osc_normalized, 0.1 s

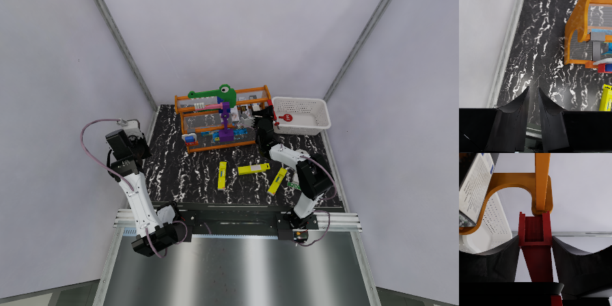R 488 -162 281, 100 -9 -1, 2 3 100, 49. L 246 402 297, 80 19 -57, 23 -97 0, 14. Camera -152 17 975, 49 2 -87, 3 -100 -1

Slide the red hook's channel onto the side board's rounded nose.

[0.004, -0.001, -0.001, 0.000, 0.003, -0.005, 0.85, 0.000, 0.000, 0.000, 0.000, 0.000, 0.000, 0.67]
